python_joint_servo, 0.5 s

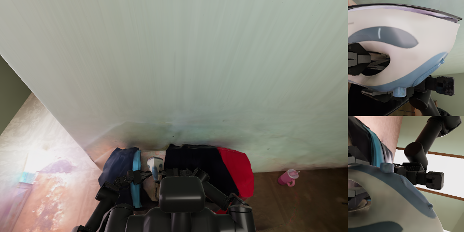R joints -18 -22 53 -89 -12 -11 46, 317 137 99, -8 99 -13, 97 10 21, 37. L joints 19 43 -7 -103 19 -15 -50, 347 171 92, 35 -91 -23, -93 -32 -17, 0. Camera -64 31 1183, 64 -1 -77, 0 -100 1
right.servo_j([-0.309, -0.376, 0.922, -1.550, -0.209, -0.196, 0.795])
right.gripper.move(0.037)
left.servo_j([0.336, 0.749, -0.127, -1.806, 0.338, -0.267, -0.874])
left.gripper.move(0.000)

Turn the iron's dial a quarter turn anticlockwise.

right.servo_j([-0.312, -0.386, 0.915, -1.600, -0.235, -0.143, 0.808])
right.gripper.move(0.000)
left.servo_j([0.495, 0.815, -0.003, -1.842, 0.383, -0.351, -0.872])
